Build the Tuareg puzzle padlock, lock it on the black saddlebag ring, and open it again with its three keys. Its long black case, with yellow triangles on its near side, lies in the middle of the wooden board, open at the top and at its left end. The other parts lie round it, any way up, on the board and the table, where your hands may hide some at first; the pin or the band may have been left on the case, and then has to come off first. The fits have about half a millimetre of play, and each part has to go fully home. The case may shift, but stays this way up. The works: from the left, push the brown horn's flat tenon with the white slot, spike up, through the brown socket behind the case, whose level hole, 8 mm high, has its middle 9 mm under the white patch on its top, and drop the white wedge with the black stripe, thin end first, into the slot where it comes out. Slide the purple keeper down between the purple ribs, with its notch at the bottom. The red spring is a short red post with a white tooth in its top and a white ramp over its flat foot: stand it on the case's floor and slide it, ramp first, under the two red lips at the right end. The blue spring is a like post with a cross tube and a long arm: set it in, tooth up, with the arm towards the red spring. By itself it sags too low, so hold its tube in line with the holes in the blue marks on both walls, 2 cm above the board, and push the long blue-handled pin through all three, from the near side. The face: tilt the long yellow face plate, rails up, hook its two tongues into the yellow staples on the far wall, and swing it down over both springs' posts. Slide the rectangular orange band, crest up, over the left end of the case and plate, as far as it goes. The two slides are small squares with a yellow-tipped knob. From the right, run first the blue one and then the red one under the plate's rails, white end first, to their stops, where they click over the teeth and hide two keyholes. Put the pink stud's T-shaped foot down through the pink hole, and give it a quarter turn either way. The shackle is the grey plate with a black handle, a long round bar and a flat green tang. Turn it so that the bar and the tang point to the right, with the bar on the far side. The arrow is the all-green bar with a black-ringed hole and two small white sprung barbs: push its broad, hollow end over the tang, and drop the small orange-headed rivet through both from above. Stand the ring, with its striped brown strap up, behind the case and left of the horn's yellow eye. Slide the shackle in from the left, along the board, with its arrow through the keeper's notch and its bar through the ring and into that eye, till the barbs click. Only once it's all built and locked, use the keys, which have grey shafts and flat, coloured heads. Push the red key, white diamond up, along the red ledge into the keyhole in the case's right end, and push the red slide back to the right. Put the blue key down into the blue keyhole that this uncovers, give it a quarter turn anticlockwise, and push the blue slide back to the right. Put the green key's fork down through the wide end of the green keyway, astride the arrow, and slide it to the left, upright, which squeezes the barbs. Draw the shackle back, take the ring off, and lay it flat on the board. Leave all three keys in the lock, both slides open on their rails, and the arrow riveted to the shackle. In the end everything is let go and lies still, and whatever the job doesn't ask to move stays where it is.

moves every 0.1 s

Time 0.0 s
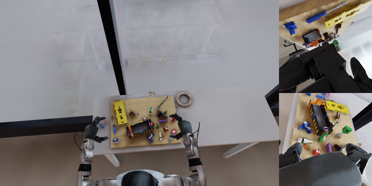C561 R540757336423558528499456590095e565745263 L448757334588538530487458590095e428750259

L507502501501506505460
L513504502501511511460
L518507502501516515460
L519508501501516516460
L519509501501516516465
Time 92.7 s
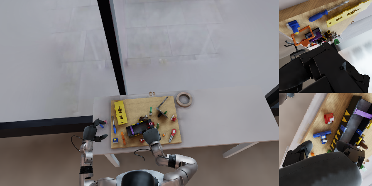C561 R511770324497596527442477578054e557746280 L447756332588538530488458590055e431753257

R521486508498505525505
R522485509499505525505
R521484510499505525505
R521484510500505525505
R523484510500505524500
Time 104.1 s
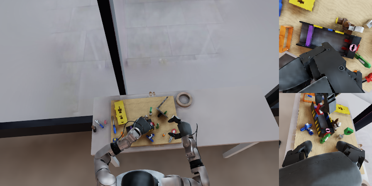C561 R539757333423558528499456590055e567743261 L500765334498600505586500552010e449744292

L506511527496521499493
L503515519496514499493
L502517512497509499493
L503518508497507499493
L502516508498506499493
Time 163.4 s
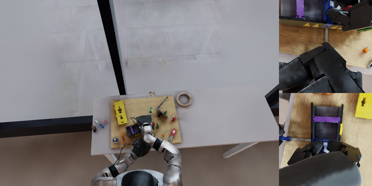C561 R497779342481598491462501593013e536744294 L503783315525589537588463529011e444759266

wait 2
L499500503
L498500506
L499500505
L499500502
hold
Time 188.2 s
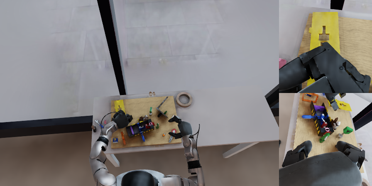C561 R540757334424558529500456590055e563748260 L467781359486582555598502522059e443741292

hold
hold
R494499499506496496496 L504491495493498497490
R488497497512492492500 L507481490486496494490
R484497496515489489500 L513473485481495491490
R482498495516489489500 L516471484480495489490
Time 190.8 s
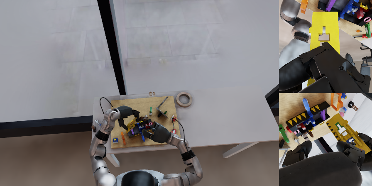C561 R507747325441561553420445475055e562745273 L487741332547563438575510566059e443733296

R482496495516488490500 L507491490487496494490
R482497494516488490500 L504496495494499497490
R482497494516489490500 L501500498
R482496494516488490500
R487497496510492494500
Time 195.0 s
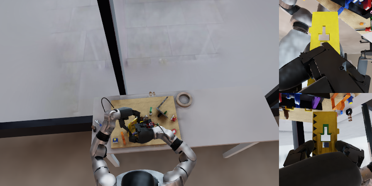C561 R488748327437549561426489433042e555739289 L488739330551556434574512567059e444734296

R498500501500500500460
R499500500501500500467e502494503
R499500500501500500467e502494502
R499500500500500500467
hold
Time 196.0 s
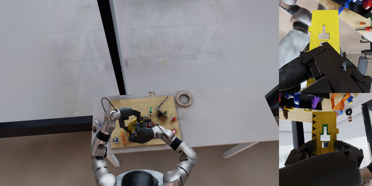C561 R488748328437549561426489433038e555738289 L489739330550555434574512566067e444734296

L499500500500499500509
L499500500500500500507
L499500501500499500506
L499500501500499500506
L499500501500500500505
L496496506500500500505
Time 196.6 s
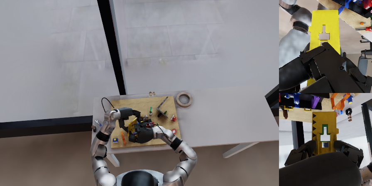C561 R488748328437548561426489433038e555738289 L488739330550555434574512566071e444733297

L492492510500500500505
L490488513500500500505
L489487514500500499505
L493492509500500499505
L496497504
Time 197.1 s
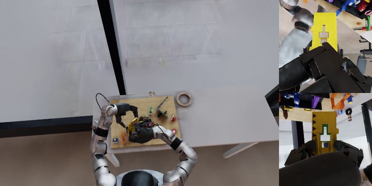C561 R488748328437548561426489433038e555738289 L485736335551555434573512567071e445729299

hold
L500498500
L500498500
L500498500
L500498500
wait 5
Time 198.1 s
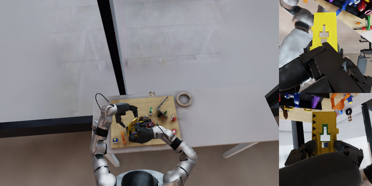C561 R488748328437548561426489433038e555738289 L485735335551555434574512567071e444730298

R501502501494505500490 L491505499504493498486
R502504503488510501490 L481510498507487495486
R503505503484513501490 L476513497510483494492
R502504503483514501490 L477511498511482493495
R502505502483514501490 L476511499511482493500
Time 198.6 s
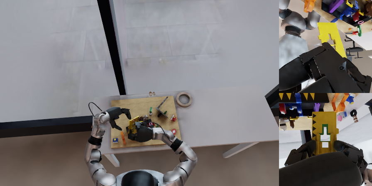C561 R489750329447560561417478449038e555739288 L476741333567556451559500581063e436738289

R502505502483514501490 L475511499511481493500
R502505502482515501490 L474512500512481493500
R502504503482515501490 L473512500512480493500
R502504503483515502490 L472512500512480494500
R503504503483514502490 L472511499512481494500
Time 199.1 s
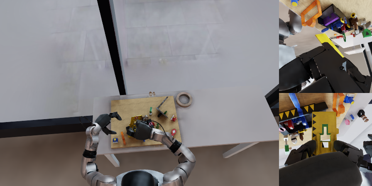C561 R490752331460575553408468477038e554742287 L465747333584552481532482593063e432747275

R503505503483514502490 L472512499512481494500
R503505503483515501490 L472512499511481494500
R502505503483515501490 L472513499511481495500
R502504502483515501490 L472514498511481495500
R503505503483515501490 L472515498510481495500
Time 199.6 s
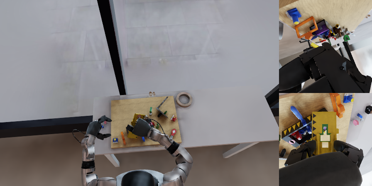C561 R491755333471587540407465507038e551745287 L453753332590542514502465593063e433753263

R503505503483515501490 L471516497510481494500
R503506503483514501490 L480512498506487497500
R504506503483514501490 L490507498503494500500
R504506503483515501490 L497504498
R504505504483515501490 L499505497
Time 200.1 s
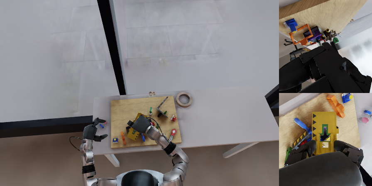C561 R492757334477595522412470536038e547747287 L447755332589536529488457589063e435756259

R503505504483515501490 L500506497
R504505504483515500490 L500506497
R504505504483515500490 L500504498
R504505504484515500490 L501502499
R503505504484515501490 L501502499
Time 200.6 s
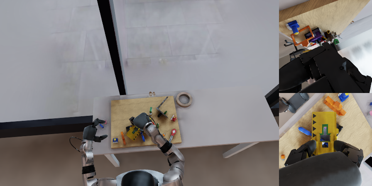C561 R493760336478598502423482562038e542748289 L447756332588537530488458590063e435756258

R503506504484515500490
R503506504483515500490
R503506504483514500490
R504505504484514500490
R504505503484514500490
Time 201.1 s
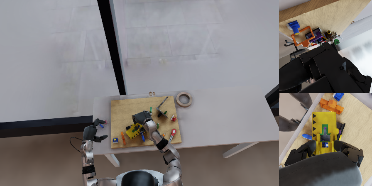C561 R494762338475595481440500580038e536746292 L447756332588538529488458590063e435756258

R503506503483515500490
R503506503483515500490
R503507504484514499490
R503507504484514499490
R503509503483514499490
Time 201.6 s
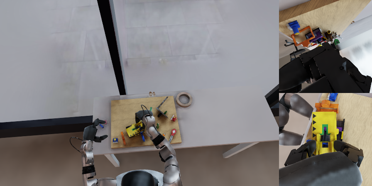C561 R496765340468588464459522589038e531743295 L447756332588538529488458590063e435756258

R503510503483514500490
R502511502489510500490
R501510501494505499490 L501500500
R500508500
R499508500499500498490
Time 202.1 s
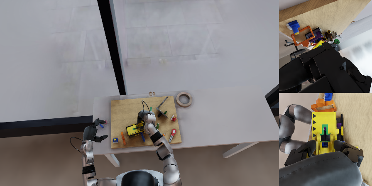C561 R497769341463581456471535589038e528741297 L447756332588538529488458590063e435756258

R498507500
R498507500499499499490
R498503500
R498501500
R498499500502498499490
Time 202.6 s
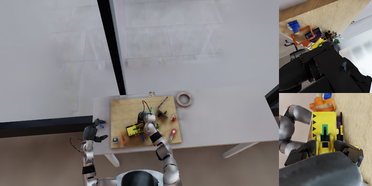C561 R497771341462580454472537589038e528741297 L447756332588538529488458590063e435756258

R498499500502498498490
R498499500502498498490
R499500500502498498490
hold
hold
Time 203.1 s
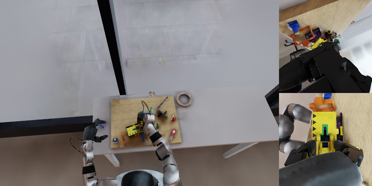C561 R496771341463581455471536589038e527741297 L447756332588538529488458590063e435756258

hold
hold
hold
R499500502
R499501503499500500490
R499502504
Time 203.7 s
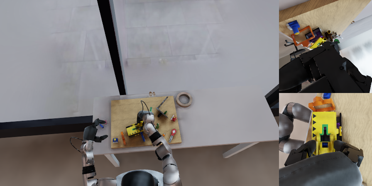C561 R496771341465582455470536589038e527741297 L447756332588538529488458590063e435756258

R499502505497501501490
R499502504500501502490
R500503503502501502490
R500501501503500502490
hold
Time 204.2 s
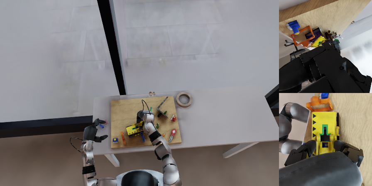C561 R496772343464582456470534589038e526741297 L447756332588538529488458590063e435756258

hold
hold
hold
R501501500503501502490
R501502499506502504490
R501502499509501504490
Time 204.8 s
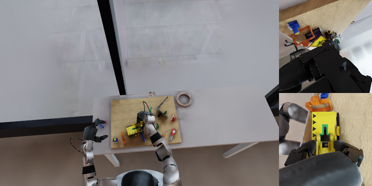C561 R496773342461583460470529591038e528743295 L447756332588538529488458590063e435756258

R501502500511501503490
R501502500512500503490
R501502500512500503490
R501502499512500503490
R501503499511501504490
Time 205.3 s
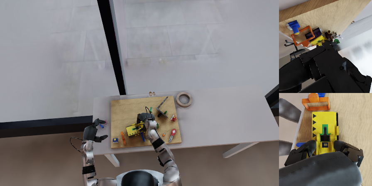C561 R496774342456586475469511594038e530749290 L447756332588538529488458590063e435756258

R501501500508500502490
R501500500503500501490
hold
hold
R501502500500501500521
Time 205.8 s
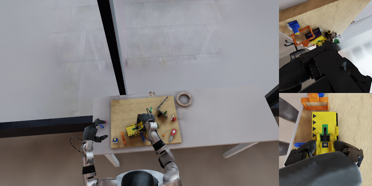C561 R496774342454586479468506595038e531750289 L447756332588538529488458590063e435756258

R501502499500501500521
R501502499500501500517
R500501499500500500511
R500501500500500500508
R500501500500500500507
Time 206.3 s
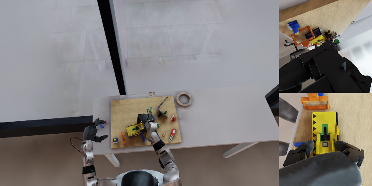C561 R496774342454587480469506595047e531750288 L447756332588538529488458590063e435756258

R500500500500500500506
R500501499500500500505
R500501499500500500505
R502489501500500500505 L504502499500505505465
R505477503 L508504499501511510465
R517472500504502503510 L511506498502515514475
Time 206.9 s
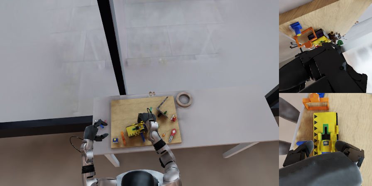C561 R498771342454587480469506595049e533750288 L449757331587544523497457590035e434755259

R527474497508504507510 L512505498502516514488
R522481496508503507509 L509504498501512510500
R523484495509503509507 L508503499501511510500
R529487493511504510506 L508503499502512511500
R529488494511504510505 L507503499502511510500
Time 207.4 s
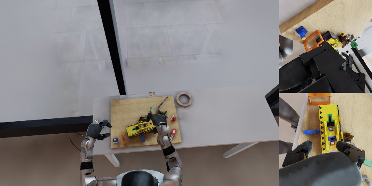C561 R511765339444583493477492597054e541754281 L453759330581558508522457587028e431753262

R528485495512504510505 L508504499502511510500
R532485494513504511505 L508504499502512511500
R529488494512504510500 L507502499502511510500
R530486494513504510500 L507503498501511510500
R533486494513505511500 L508503498502512511500
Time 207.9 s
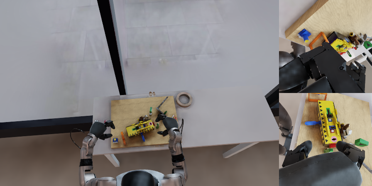C561 R525762336433573511487474596054e548756271 L457761329572569496543460581028e430750265

R530488494511504510500 L507502499502510509500
R531487494512504510500 L507503499502511510500
R534488493512505511500 L507503499502511511500
R532490493511505510500 L506502500502511510500
R519492496507503506500 L507503499501512511500
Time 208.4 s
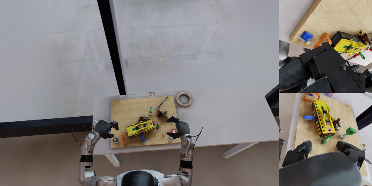C561 R538758334425560527498458591055e551757263 L460763329559580487562466571028e430748270

R509495498504501503500 L509504499502514513500
R504498499 L510505498502516514500
R503500499 L510505498502516515500
R502501499 L510505498502516515500
R502500499 L510505499502516515500
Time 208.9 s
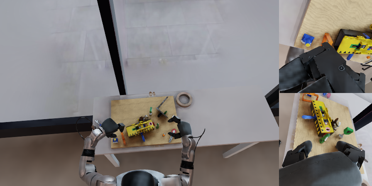C561 R539757334424558529500456590055e551757262 L465765328536591477583480552028e430745276

L506503500501510510500
L505503499501509509500
L506502499502509508500
L507500501502510509500
L507501501502510509500
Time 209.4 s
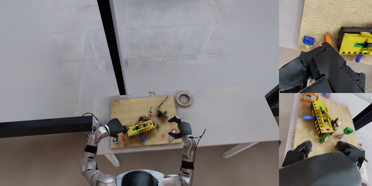C561 R539757333424558529500456590055e551757262 L468767327518595475592492538028e432744280

L507501500501510509500
R500501500 L507502500501510509500
R500501500 L505500501501507506500
R500500500 L502499501501503503500
L500498502
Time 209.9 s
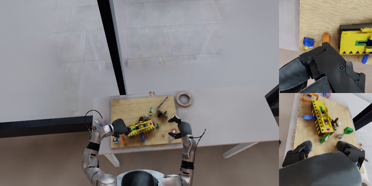C561 R539757333424558529500456590055e551757262 L470768326506596474596502528028e433742283

L500496503
L500497503
L501496503
L500497502
L500497502
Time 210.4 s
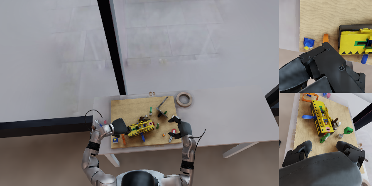C561 R539757333424558529500456590055e551757262 L470768326505597474596502528028e433742284

L500498501
hold
hold
hold
hold
hold
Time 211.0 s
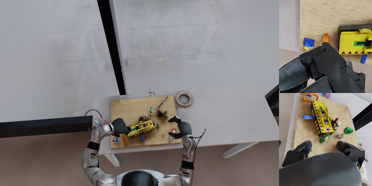C561 R539757333424558529500456590055e551757262 L470768327506597475596501528028e433742284

hold
L500505500
L500511499
L500515499
L499516498
L499514498
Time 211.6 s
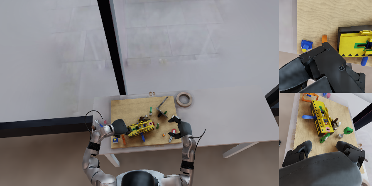C561 R539757333424558529500456590055e551757262 L471771327507597475596500528028e434743283

L499513498
L499513498
L499513498
L499511498499500501487
L499509498499500501487
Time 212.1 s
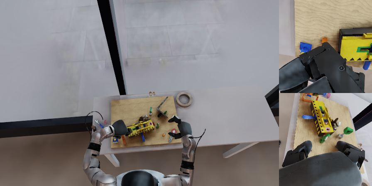C561 R539757333424558529500456590055e551757262 L471774327507597475596500528022e434744283

L499507498499500501477
L499505498500501501482
L500504497500501501491
L499504497499500501493
L499504498499500501493
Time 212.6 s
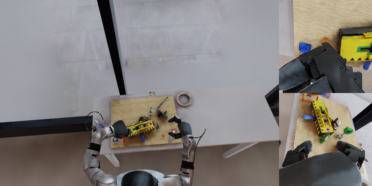C561 R539757333424558529500456590055e551757262 L471774326508597476596499527010e434744283

L499504498499500501493
L499504498
L499504498
L499504498
L499504498
L499491498
L499479498
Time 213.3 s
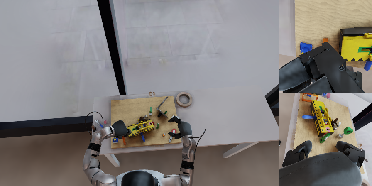C561 R539757333424558529500456590055e551757262 L470774326506597475596502527010e434744282

L500480498
L503485501
L502492502
L502494502
L502494502
